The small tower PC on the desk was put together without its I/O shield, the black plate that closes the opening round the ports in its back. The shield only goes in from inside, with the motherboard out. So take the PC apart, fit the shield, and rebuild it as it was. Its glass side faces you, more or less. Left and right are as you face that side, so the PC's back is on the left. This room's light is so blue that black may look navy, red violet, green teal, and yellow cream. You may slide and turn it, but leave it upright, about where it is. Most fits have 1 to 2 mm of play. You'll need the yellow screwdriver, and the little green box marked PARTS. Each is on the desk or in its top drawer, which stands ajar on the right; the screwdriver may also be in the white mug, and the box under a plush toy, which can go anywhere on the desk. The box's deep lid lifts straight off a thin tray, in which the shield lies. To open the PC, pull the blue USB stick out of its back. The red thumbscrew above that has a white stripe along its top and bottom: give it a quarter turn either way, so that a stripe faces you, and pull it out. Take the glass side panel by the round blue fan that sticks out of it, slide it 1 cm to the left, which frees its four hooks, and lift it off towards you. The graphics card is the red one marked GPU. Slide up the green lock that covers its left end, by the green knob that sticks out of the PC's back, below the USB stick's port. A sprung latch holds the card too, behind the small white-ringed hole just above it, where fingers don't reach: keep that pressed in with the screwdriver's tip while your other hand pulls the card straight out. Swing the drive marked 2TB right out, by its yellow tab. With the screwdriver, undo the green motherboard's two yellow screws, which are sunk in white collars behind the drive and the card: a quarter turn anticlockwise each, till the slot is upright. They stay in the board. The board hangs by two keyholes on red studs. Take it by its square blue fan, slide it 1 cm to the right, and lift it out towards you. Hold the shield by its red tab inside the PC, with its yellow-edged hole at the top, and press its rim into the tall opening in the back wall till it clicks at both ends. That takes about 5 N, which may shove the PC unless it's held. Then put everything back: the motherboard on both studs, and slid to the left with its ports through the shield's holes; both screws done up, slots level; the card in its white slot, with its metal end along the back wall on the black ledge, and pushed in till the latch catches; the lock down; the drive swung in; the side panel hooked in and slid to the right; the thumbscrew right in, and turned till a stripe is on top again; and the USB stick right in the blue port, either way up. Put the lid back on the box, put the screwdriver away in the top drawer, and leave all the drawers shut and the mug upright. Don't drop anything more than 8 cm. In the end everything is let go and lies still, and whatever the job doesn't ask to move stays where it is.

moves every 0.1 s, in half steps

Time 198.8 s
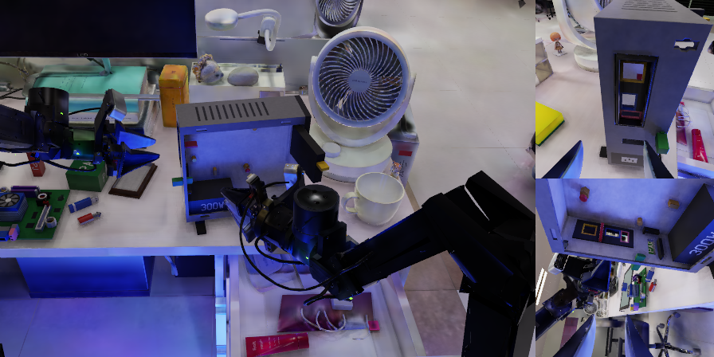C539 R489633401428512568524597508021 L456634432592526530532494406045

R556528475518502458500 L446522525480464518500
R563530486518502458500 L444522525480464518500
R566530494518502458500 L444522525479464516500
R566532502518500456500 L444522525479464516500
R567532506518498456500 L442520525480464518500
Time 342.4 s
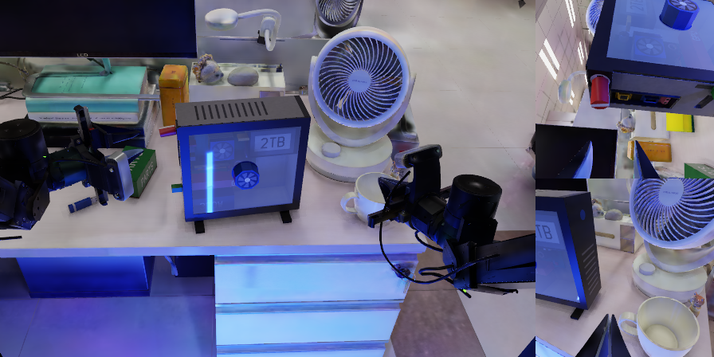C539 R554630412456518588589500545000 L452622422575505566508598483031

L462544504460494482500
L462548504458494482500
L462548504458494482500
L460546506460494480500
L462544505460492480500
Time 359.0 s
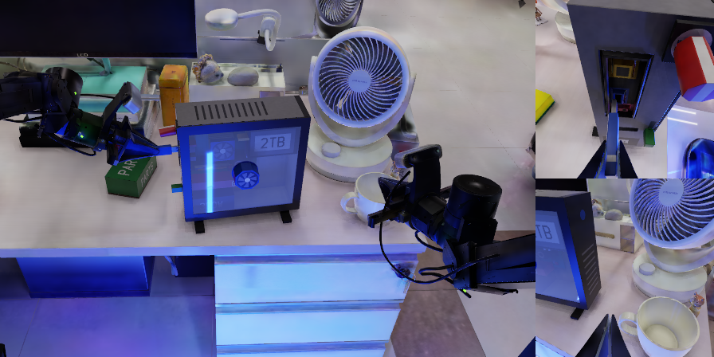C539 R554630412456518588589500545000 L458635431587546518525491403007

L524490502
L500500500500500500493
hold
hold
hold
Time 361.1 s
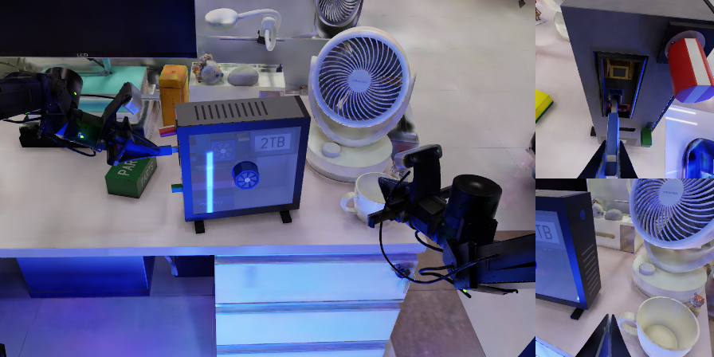C539 R554630412456518588589500545000 L458634430587546518524491403007

L508490501
L510492501
L516492503
L520492504
L500500500500500500493
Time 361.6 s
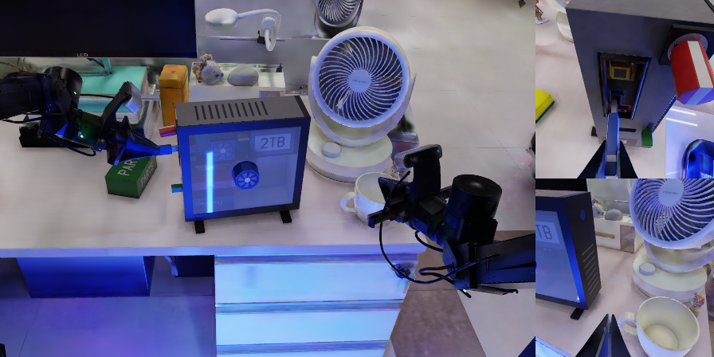C539 R554630412456518588589500545000 L458634431587546518525491404007

hold
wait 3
L502498500
L502496498
L502496498500502498493
L502496498
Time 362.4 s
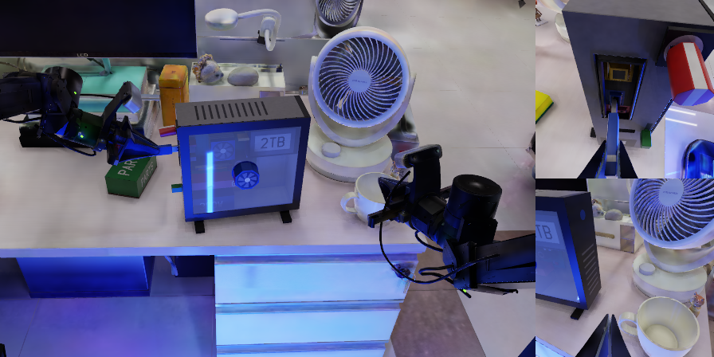C539 R554630412456518588589500545000 L458634430587545518524491403007

L502496500502502498493
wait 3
L502500502
L504500502
L506500503
L511500505
L514500505
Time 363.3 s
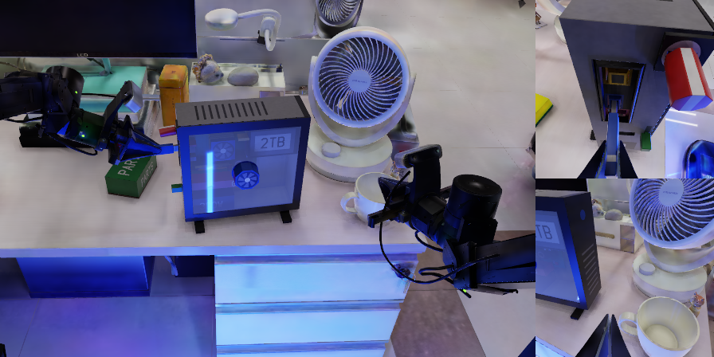C539 R554630412456518588589500545000 L459633430588545518524491403007

L517500506
L500500500
L500500500500500500493
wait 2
L496500498
L490500497
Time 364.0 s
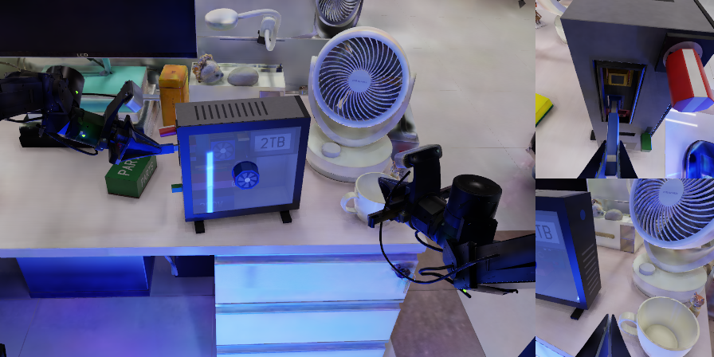C539 R554630412456518588589500545000 L459633431588545518524491403007

L488502497
L486502495500500500493
L482502496
L484504499
L490504501
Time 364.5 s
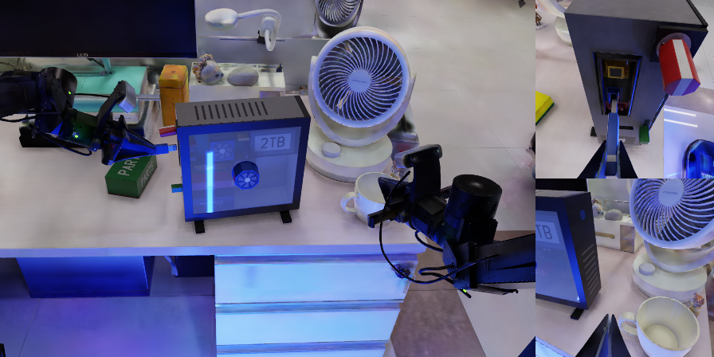C539 R554630412456518588589500545000 L456633430588544517523492403007

L494504501
L494504501
L494506501
L496506502
L496504502
L496504502
L498504502
L498504500
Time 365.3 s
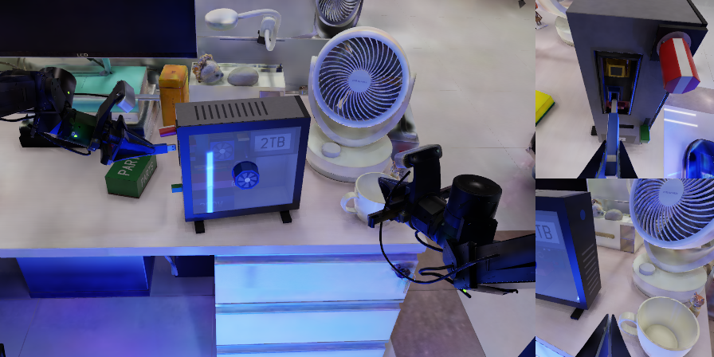C539 R554630412456518588589500545000 L456633430588544518523492403007

L498504500
hold
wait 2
L502502500500502500493
L504502502
L506500501
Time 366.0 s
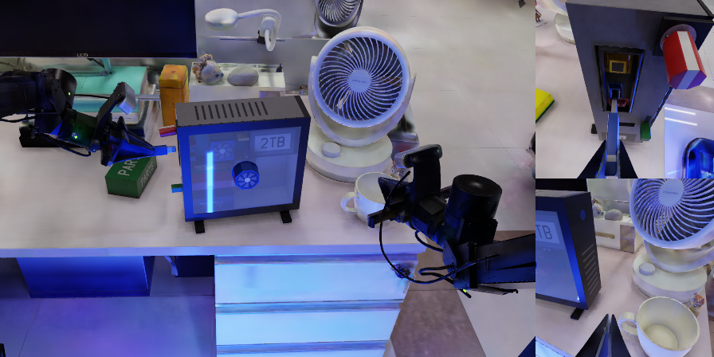C539 R554630412456518588589500545000 L456634430588545517523491403007

L506496501
L508496503
L508496503
L509496505504500500493
L509498505
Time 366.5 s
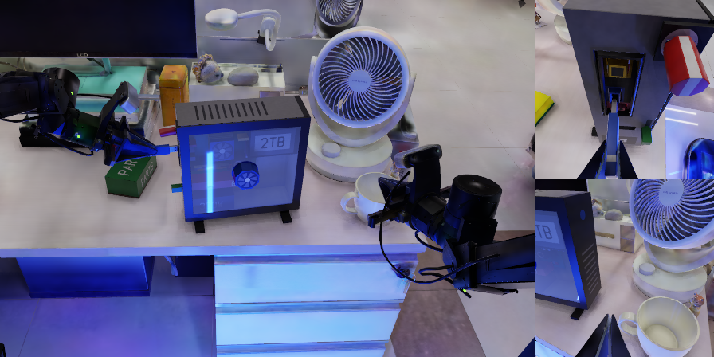C539 R554630412456518588589500545000 L457634430588545517523492403007

L510498503
L512496503
L514496503
L518496502
L500500500
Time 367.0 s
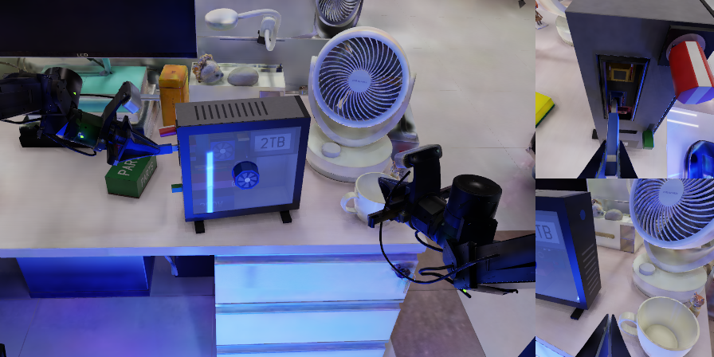C539 R554630412456518588589500545000 L458634431588544518524492403007

L500500500500500500493
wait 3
L502498498
L502496498
L502496498
L502496496502502500493
L502494496
L504494496
L502494496
L504494498
L506494497
L508494497
L508496499
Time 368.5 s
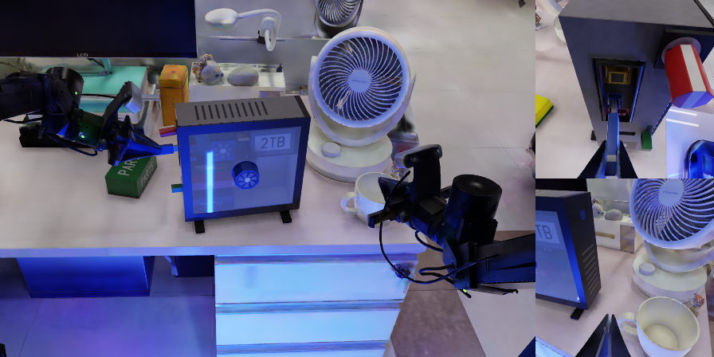C539 R554630412456518588589500545000 L459634431588544517523492403007

L510496503
L512498503
L514498505
L519498506
L500500500
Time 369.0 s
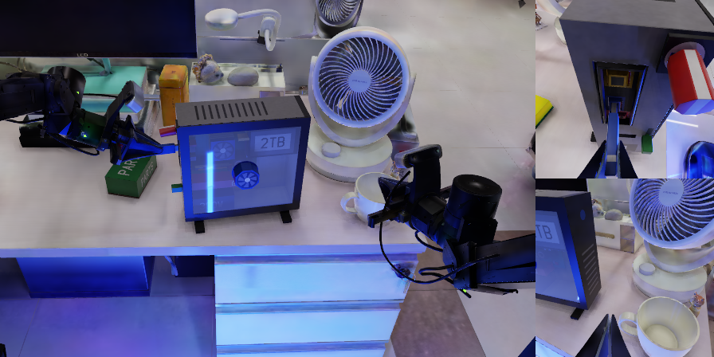C539 R554630412456518588589500545000 L460634431588544518524492403007

L500500500500500500493
hold
hold
L502498500
L502496500500500500493
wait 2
L504498500
L504498500
L506498501
L508498501
L512498503
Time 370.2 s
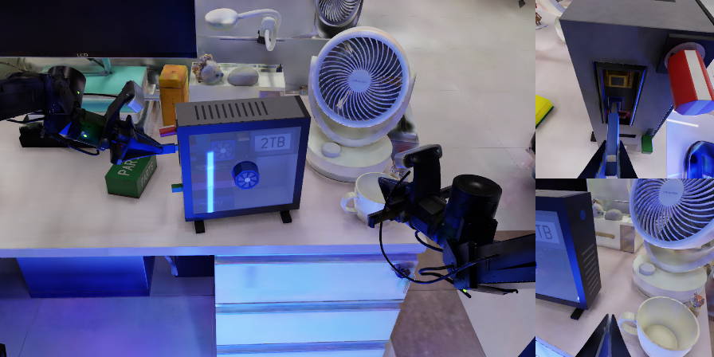C539 R554630412456518588589500545000 L460634431588545518524492403007

L516498504
L500500500500500500493
hold
hold
hold
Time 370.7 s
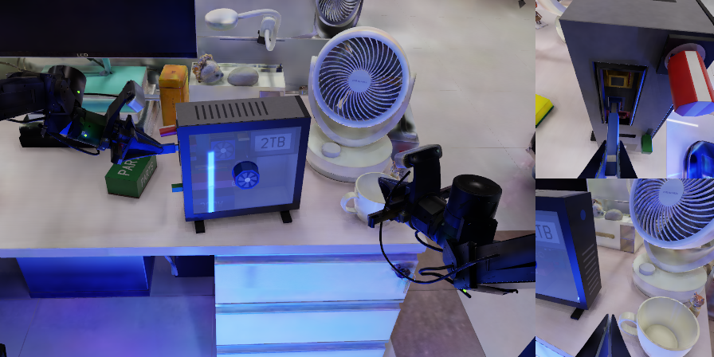C539 R554630412456518588589500545000 L460633431587545518524492403007

R480502524500490500500
R460504546500480502500
R456504544502478502500
R454500544502478500500
R448498551502478500500
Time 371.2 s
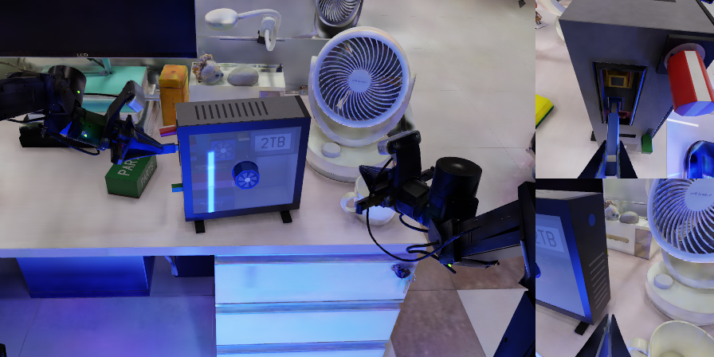C539 R546630422445517582583500556000 L460633431587545518524492403007

R454502542502480500500
R454508540498478500500
R452506549498476500500
R456506542500478500500
R454508540498478500500
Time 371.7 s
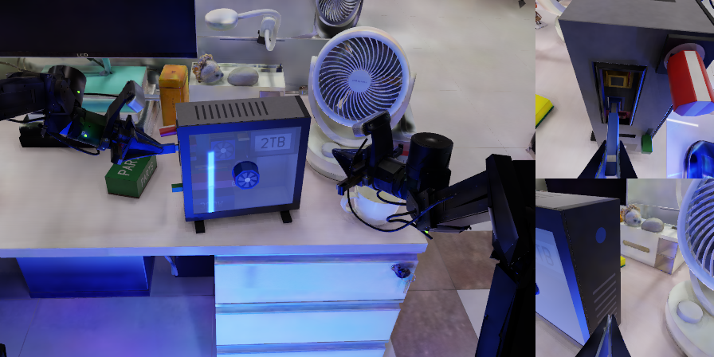C539 R536631434432516571572500569000 L460633431587545518524492403007

R452506543498478498500
R455504534498482498500
R458506520498488500500
R461506512498492500500
R469504507
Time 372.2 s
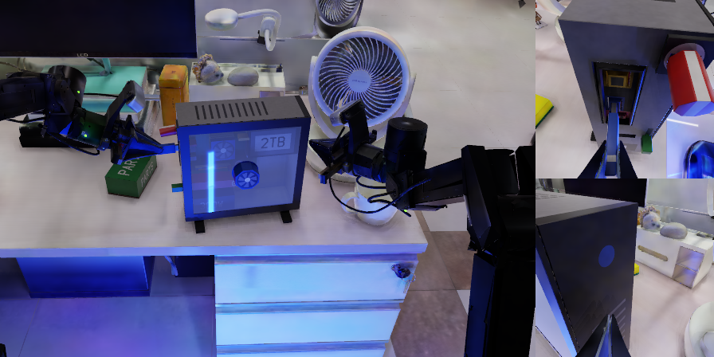C539 R526632440425517564565500576000 L460633431587545518524492403007

R478500502
R482500500500498500500
R484502497498496500500 L504498500500504500493
R484502496 L508496501502506502493
R485502493 L512494501504506500493
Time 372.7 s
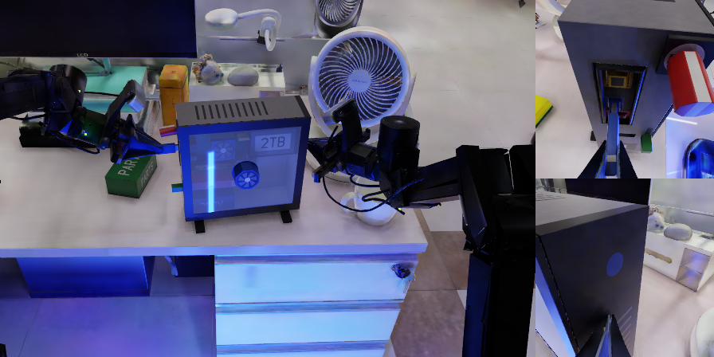C539 R524632440425517564564500576000 L460633431587546517523492403007

R485502493 L514494501504506500493
R485500491498494502500 L518494500504506498493
R487500491498494502500 L520492502504506498493
R485500491500494502500 L524492502504504496493
R487500491500494502500 L526492502504504496493
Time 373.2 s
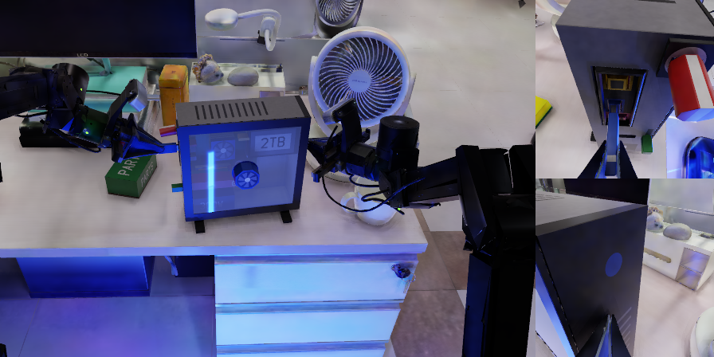C539 R524632441425517564565500576000 L460633431587546516522492403007

R487500491500494502500 L524492502506504495493
R487500491500494500500 L524492502506506495493
R487500493500494500500 L524492502506506495493
R489500493500494500500 L522492500506506495493
R489500493500494500500 L522492500506506495493
R489500493500494500500 L522490500504506496493
R489500493500494500500 L522492500504504496493
R489500493500494500500 L522492500504504496493
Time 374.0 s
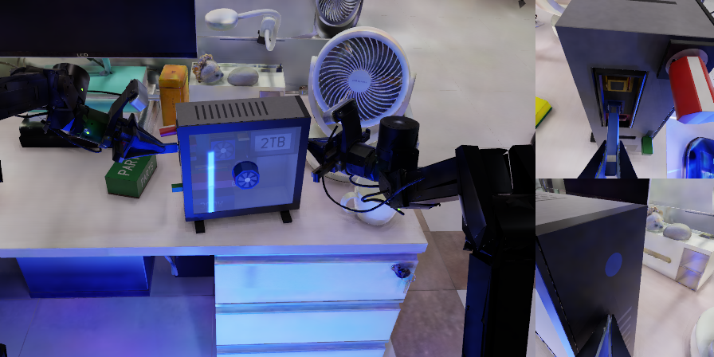C539 R524632441425517564565500576000 L460633431587546516522492403007

R489500493500494500500 L522492500506504495493
R489500493500494500500 L522492500506506495493
R489500493500494500500 L522492500504506496493
R489500493500494500500 L522490500504506496493
R489500493500494500500 L522492500506506495493
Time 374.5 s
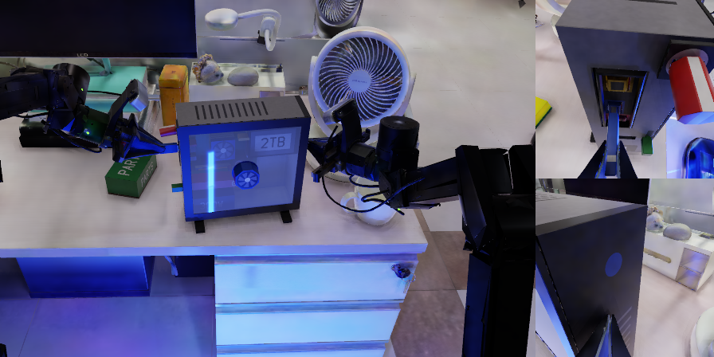C539 R524632441425517564565500576000 L460633431587546516522491403007

R489500493500494500500 L522492500506506495493
R489500493500494500500 L522492500506506495493
R489500493500494500500 L518492500506506495493
R489500493500494500500 L516492499508508495493
R489500493500494500500 L518492498508508495493
R489500493500494500500 L518492498506508495493
R489500493500494500500 L514492499504506496493
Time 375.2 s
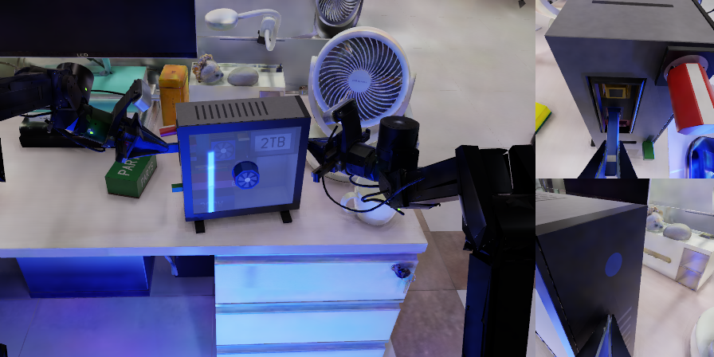C539 R524632441425517564565500576000 L462633432587546515520494402007

R489500493500494500500 L514492499502504496493
R489500493500494500500 L514492499502504496493
R489500493500494500500 L514492499502504496493
R489500493500494500500 L514492499504504496493
R489500493500494500500 L514492499504504496493
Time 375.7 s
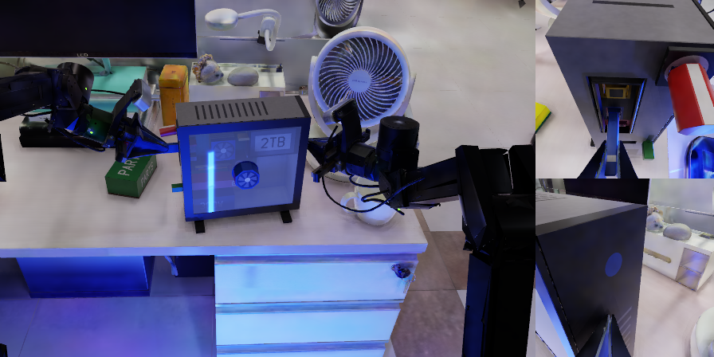C539 R524632441425517564565500576000 L462633432587546515520493402007

R489500493500494500500 L514492499504504496493
R489500493500494500500 L514492499504504496493
R489500493500494500500 L514492499504504496493
R489500493500494500500 L512492499504504496493
R489500493500494500500 L512492499504504496493
R489500493500494500500 L512492499504504496493
R496500496500496500500 L508496499502502498493
R500500500500500500500 L502500500500500500493
R525498492 L502500500500500500517
R549496485 L502500500500500500517
R545494490 L500500500500500500513
R556490501502508498500 L470498501
R562492502502510498500 L456496498
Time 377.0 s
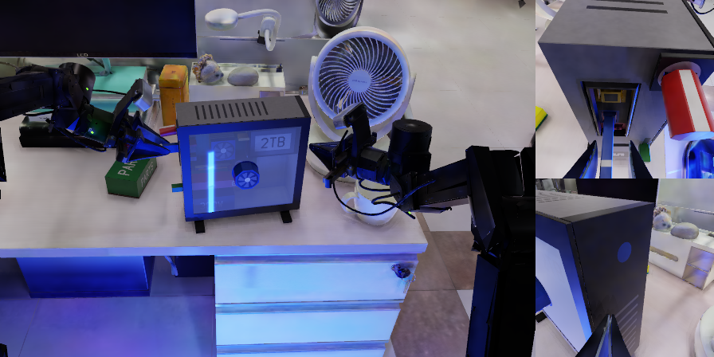C539 R527632436421516559560502580000 L461633431588546514520492402023

R568494502502512498500 L453496494
R553496507502512498500 L473498492
R535496511502512498500 L479498492
R529496511502510498500 L479496494
R529496513502512498500 L478496496
